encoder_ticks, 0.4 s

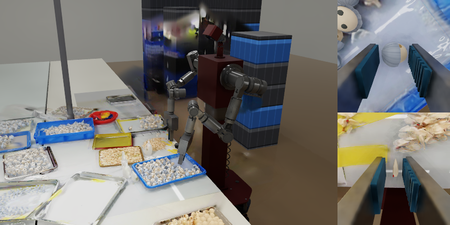R joints 159 -115 5 54 66 -88 -102, 331 14 14, 2 4 -100, 1 -100 -4, 18. L joints -105 -92 105 -117 -10 120 17, 385 328 29, 15 -15 -98, -61 -79 3, 32. Camera 942 1681 839, -32 -88 -34, -94 34 0
3861,736,2108,2663,2798,1049,891,18,855,1005,3239,720,1938,3417,2242,32

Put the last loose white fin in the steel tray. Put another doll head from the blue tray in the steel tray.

3860,736,2108,2662,2798,1050,890,1,856,994,3231,723,1954,3417,2260,15
